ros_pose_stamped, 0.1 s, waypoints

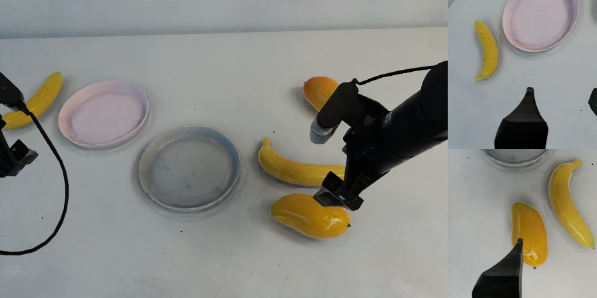R 313 -103 113, 23 32 -92, 82 -57 1, 91. L 365 381 139, 54 -3 -84, -59 -73 -35, 66. Camera 1 42 564, 62 3 -78, 1 -100 -4
right_pose: {position: {x: 0.3135, y: -0.1028, z: 0.1128}, orientation: {x: -0.867, y: -0.456, z: -0.181, w: 0.090}}
right_gripper: {position: 0.0915}
left_pose: {position: {x: 0.3648, y: 0.3815, z: 0.1387}, orientation: {x: -0.890, y: 0.358, z: -0.268, w: 0.092}}
left_gripper: {position: 0.0658}

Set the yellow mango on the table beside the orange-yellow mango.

right_pose: {position: {x: 0.2914, y: -0.1010, z: 0.1017}, orientation: {x: -0.867, y: -0.460, z: -0.167, w: 0.093}}
right_gripper: {position: 0.0918}
left_pose: {position: {x: 0.3496, y: 0.3700, z: 0.1408}, orientation: {x: -0.892, y: 0.357, z: -0.262, w: 0.087}}
left_gripper: {position: 0.0660}
